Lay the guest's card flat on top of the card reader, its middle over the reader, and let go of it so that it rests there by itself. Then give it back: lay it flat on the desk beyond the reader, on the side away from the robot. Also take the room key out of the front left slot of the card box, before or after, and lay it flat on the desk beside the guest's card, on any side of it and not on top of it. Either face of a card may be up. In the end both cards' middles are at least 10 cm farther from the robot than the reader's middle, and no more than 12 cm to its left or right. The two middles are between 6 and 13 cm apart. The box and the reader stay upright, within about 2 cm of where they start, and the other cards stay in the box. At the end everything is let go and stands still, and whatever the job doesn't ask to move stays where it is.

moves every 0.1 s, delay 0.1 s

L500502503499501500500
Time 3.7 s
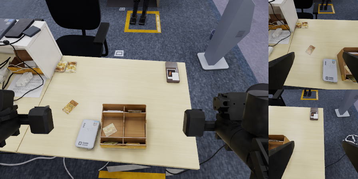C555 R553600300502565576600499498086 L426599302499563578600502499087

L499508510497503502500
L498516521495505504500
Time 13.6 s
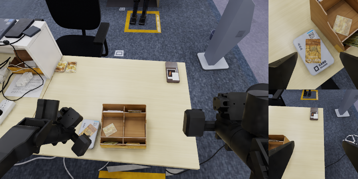C555 R553600300502565576600499498086 L448651303531587538578500437076

L500486497
L499493498
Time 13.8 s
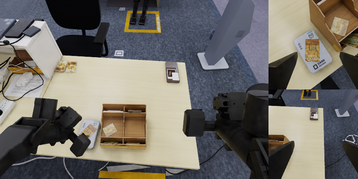C555 R553600300502565576600499498086 L448648302531587538578500437076

L499497500
hold
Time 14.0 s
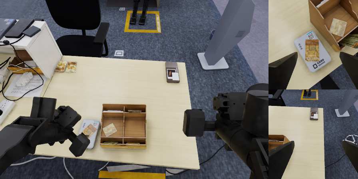C555 R553600300502565576600499498086 L448646302531587538578500437076

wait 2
L501500500499499500500
L505500499496497499500
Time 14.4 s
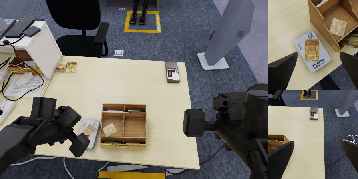C555 R553600300502565576600499498086 L448646302531587538578500437076

L510501497493495499500
L516502495491492499500
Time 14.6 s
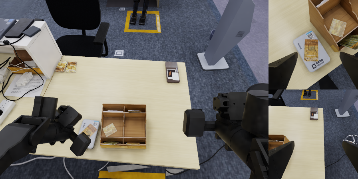C555 R553600300502565576600499498086 L449646302530588536579498439076

L520503493488490499500
L522503492486488499500
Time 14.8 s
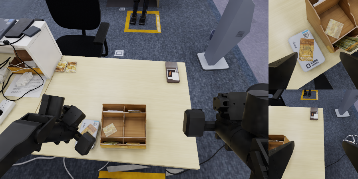C555 R553600300502565576600499498086 L452647301529590532583493444076

L525503489485486500500
L525503488486485502500
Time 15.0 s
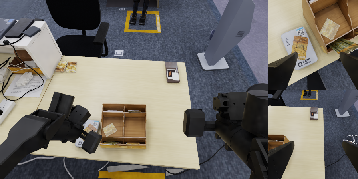C555 R553600300502565576600499498086 L457647299526593525587488452076

L526502487487485504500
L524501486488485505500
